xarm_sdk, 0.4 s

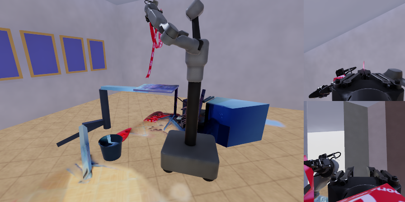R 493 -5 711, 10 99 14, 100 -10 -1, 34. L 346 28 727, -4 -97 23, -93 -5 -36, 2. Camera -22 1561 311, 28 -92 -29, -96 -29 -2
right.set_servo_cartesian([493.2, -5.1, 711.5, -3.7, -82.2, -92.0])
right.set_gripper_position(322)
left.set_servo_cartesian([346.4, 27.6, 726.7, -58.1, -64.7, 148.4])
left.set_gripper_position(20)

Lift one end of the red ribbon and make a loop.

right.set_servo_cartesian([419.4, -5.4, 707.0, 1.4, -81.9, -96.1])
right.set_gripper_position(757)
left.set_servo_cartesian([424.0, 30.2, 772.8, 0.9, -76.2, 81.2])
left.set_gripper_position(0)
